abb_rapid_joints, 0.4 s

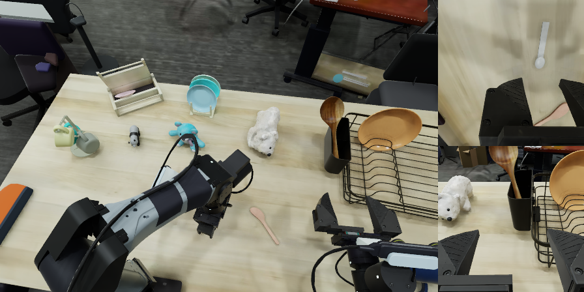R joints 2 2 0 -4 -1 -1, 265 -235 158, 99 6 -10, 6 -100 0, 93. L joints -37 88 58 -60 0 -116, 205 91 51, 0 0 -100, 98 -19 0, 49. Camera 11 49 758, 51 8 -86, 15 -99 0
T_ROB_R: MoveAbsJ [2.2,1.5,-0.1,-4.2,-1.3,-0.8], vmax, fine, tool0;
T_ROB_R: g_MoveTo 93.0;
T_ROB_L: MoveAbsJ [-36.8,88.4,58.4,-59.6,0.3,-116.0], vmax, fine, tool0;
T_ROB_L: g_MoveTo 49.2;

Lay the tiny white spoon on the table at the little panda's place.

T_ROB_L: MoveAbsJ [-36.4,91.1,51.9,-49.5,0.1,-115.6], vmax, fine, tool0;
T_ROB_L: g_MoveTo 39.0;
